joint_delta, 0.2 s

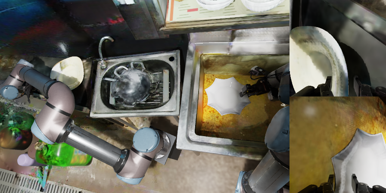R joints 92 -67 118 -122 -59 -30, 426 -19 14, -29 51 -81, -35 73 59, 36. L joints 176 -35 41 -75 -124 48, 75 1057 137, 54 -33 -77, -52 59 -62, 45. Camera -1 3 1137, 18 39 -90, 42 -86 -29

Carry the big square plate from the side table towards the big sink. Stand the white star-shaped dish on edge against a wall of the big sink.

R503504502492501503497 L500503494508499501460
